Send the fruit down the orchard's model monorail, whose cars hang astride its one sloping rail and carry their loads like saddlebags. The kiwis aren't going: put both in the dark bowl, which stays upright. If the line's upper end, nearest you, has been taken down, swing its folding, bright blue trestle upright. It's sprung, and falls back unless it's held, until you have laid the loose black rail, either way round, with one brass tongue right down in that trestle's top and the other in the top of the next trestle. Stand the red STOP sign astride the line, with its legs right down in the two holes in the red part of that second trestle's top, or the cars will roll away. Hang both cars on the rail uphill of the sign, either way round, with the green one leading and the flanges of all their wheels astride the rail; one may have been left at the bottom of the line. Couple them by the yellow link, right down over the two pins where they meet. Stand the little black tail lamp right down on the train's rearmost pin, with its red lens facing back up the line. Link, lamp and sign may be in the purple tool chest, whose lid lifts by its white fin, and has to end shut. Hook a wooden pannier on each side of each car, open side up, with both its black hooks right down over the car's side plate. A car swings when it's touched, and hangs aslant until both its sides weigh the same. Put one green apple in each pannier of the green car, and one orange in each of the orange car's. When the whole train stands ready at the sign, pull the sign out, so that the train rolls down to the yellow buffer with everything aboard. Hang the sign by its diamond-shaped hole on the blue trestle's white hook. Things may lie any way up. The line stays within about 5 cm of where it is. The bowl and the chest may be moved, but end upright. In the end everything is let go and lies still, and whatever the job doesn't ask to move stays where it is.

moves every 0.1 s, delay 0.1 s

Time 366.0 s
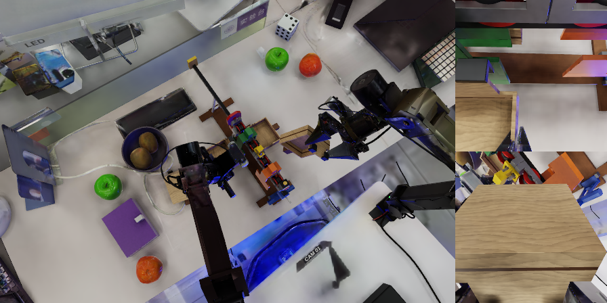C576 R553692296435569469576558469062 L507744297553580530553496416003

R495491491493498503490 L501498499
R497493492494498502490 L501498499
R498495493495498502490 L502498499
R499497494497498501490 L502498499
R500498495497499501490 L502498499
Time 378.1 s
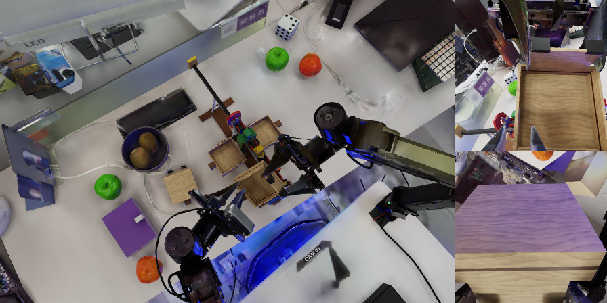C576 R526685275424530442564549441062 L510688276559516579565549442020

L502495498502502501500
L503494498502502501500
L503495498502502500500
L503495498502502500500
L503495498503502501500
L503495498503502501500
L503495498503502501500
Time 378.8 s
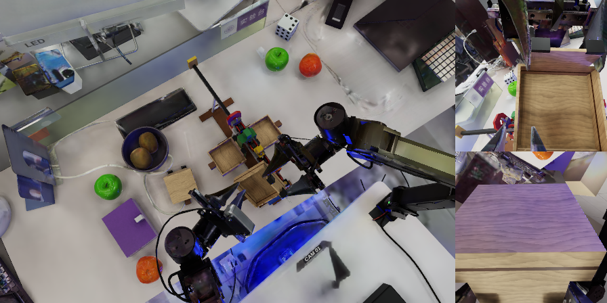C576 R526685274424530442564550442062 L510688276559516579565550442020

L503495498502502500500
L503495498
L503495498502502500500
L503495498
L503495498
L503495498
L503495498
L502496499
L501497499
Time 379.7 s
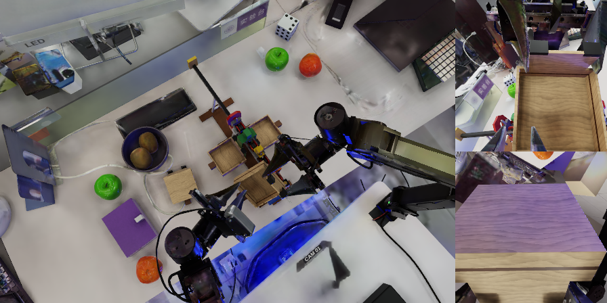C576 R526685274424530442564550442062 L510687276560515579564550442020

L500498500
L500498500
L501498500
L501498500
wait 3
L506499508
L510501514
L509503516
L506504515
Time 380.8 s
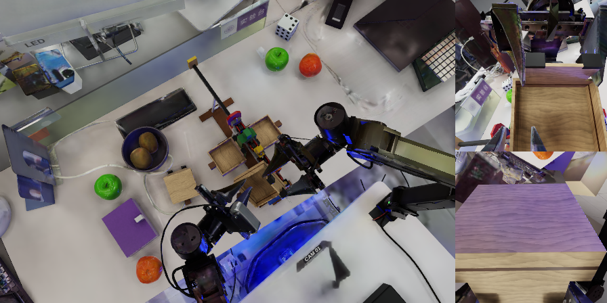C576 R526685274424530442564550442062 L514687278561514578563551441020

L505502513
L503502511
L502502509
L501501507
L501501507
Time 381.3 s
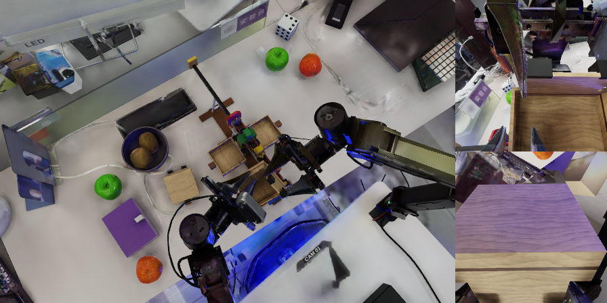C576 R526685274424530442564550442062 L517688282561514578563551441020

L502502508
L502503509
L501502507
L499501504
L498501502
